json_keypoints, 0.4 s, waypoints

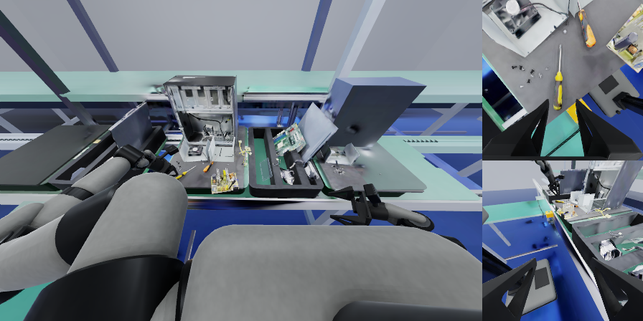R 291 -266 137, 32 88 -34, 94 -34 0, 90. L 487 407 81, 33 -26 -91, -62 -78 0, 46. Base. Camera 63 62 602, 70 1 -72, 1 -100 -1
{"right": {"points": [252.1, -372.1, 178.2, 239.1, -247.5, 136.7, 342.2, -284.8, 137.2]}, "left": {"points": [447.2, 437.9, 189.7, 466.4, 381.0, 80.7, 507.5, 432.8, 81.0]}, "base": [0.0, 0.0, 0.000]}

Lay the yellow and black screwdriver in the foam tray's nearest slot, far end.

{"right": {"points": [252.2, -372.1, 178.0, 239.0, -247.7, 136.2, 342.3, -284.7, 137.5]}, "left": {"points": [447.5, 449.4, 184.7, 461.5, 392.9, 74.6, 504.6, 443.6, 74.2]}, "base": [-0.3, 0.3, 0.000]}
